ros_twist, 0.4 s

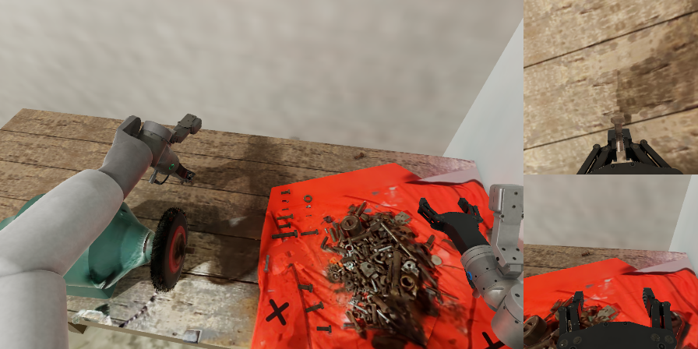R 576 -233 167, 96 13 -25, 14 -99 1, 72. L 669 371 34, 45 3 -90, -21 -97 -13, 9. Camera 121 71 710, 66 10 -75, 15 -99 0

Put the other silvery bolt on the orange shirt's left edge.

right_twist: {linear: {x: 0.000, y: 0.000, z: 0.000}, angular: {x: 0.00, y: 0.00, z: 0.00}}
right_gripper: {position: 0.072}
left_twist: {linear: {x: -0.029, y: -0.235, z: 0.017}, angular: {x: -0.03, y: 0.01, z: 0.10}}
left_gripper: {position: 0.000}
